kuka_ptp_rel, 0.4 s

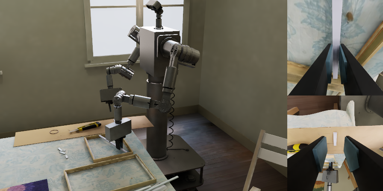R joints 128 -98 26 79 41 -73 -20, 342 -11 70, 3 51 -86, -100 6 0, 30. L joints -109 -73 124 -90 -25 97 34, 416 419 26, -1 -1 -100, -92 -40 1, 9. Torso joints 43. Base. Camera 778 1834 864, -32 -88 -34, -94 34 0

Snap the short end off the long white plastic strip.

R: PTP_REL {A1 -0.52, A2 6.58, A3 3.57, A4 10.36, A5 1.96, A6 -5.93, A7 0.50}
R: GRIP(29.8)
L: PTP_REL {A1 2.13, A2 3.35, A3 2.44, A4 -4.08, A5 -1.54, A6 -0.82, A7 8.32}
L: GRIP(0.0)
